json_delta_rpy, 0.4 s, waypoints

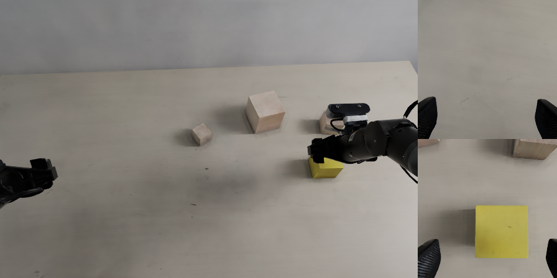R 342 -297 113, 38 0 -92, 1 -100 0, 91. L 261 356 218, 68 14 -72, 21 -98 0, 86. Camera 5 9 726, 53 -2 -85, -3 -100 0

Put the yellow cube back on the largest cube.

{"right": {"position": {"x": -6.5, "y": -10.6, "z": -14.9}, "rotation": {"roll": 0.4, "pitch": -1.0, "yaw": -1.6}, "grip": 0.90}, "left": {"position": {"x": 0.1, "y": 0.0, "z": 0.1}, "rotation": {"roll": 0.1, "pitch": 0.0, "yaw": 0.0}}}
